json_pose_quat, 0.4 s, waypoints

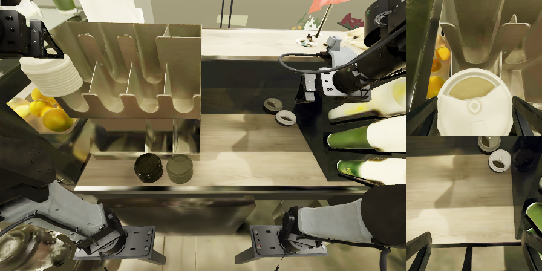R 276 -299 303, 47 -1 -88, -1 -100 0, 98. L 298 367 402, 70 1 -72, 2 -100 0, 81. Camera -79 13 568, 65 -2 -76, -1 -100 2
{"right": {"position": [0.276, -0.299, 0.303], "rotation": [0.002, 0.970, -0.005, 0.243], "gripper": 0.098}, "left": {"position": [0.298, 0.367, 0.402], "rotation": [0.003, -0.927, -0.008, -0.376], "gripper": 0.081}}

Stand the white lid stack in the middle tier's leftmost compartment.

{"left": {"position": [0.346, 0.365, 0.386], "rotation": [-0.002, -0.924, -0.002, -0.383], "gripper": 0.075}}
